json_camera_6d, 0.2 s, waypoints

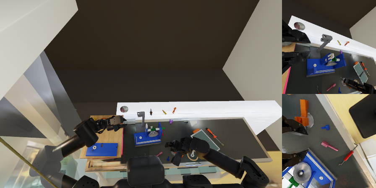R 219 420 1098, -28 38 88, -83 -56 -3, 42. L -120 210 1025, 53 12 84, 22 94 -27, 22. Camera 1179, 2 -68 -73
{"right": {"position": [0.219, 0.420, 1.098], "rotation": [-0.482, 0.742, -0.467, -0.831, -0.556, -0.026], "gripper": 0.042}, "left": {"position": [-0.120, 0.210, 1.025], "rotation": [0.820, -0.332, -0.466, 0.224, 0.936, -0.272], "gripper": 0.022}}

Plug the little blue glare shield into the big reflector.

{"right": {"position": [0.209, 0.454, 1.074], "rotation": [-0.373, 0.852, -0.368, -0.921, -0.388, 0.034], "gripper": 0.043}, "left": {"position": [-0.120, 0.210, 1.025], "rotation": [0.821, -0.332, -0.465, 0.225, 0.936, -0.272], "gripper": 0.022}}
